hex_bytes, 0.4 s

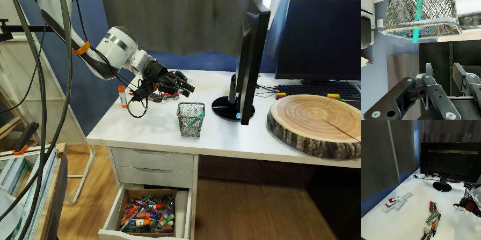R 28 324 655, 84 30 -45, 48 -2 88, 34. Camera 492, 0 56 83, 100 1 0

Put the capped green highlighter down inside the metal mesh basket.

77D7FA7418008008009E3
